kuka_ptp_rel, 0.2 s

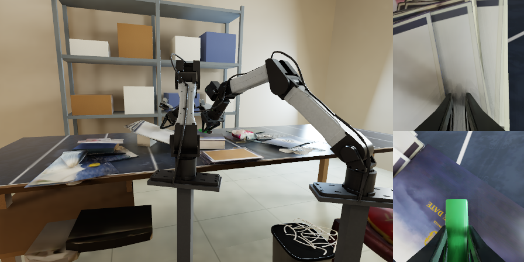R joints 47 141 124 -34 0 0, 424 235 88, 43 46 -78, 74 -68 0, 23. L joints 12 137 116 -64 -50 -77, 440 453 88, -11 76 -64, 99 6 -10, 16. Camera -602 85 275, 97 18 -19, 19 -98 1

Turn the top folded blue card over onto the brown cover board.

R: GRIP(11.7)
L: PTP_REL {A1 0.07, A2 -0.56, A3 -0.87, A4 0.43, A5 0.21, A6 -1.76}
L: GRIP(24.5)
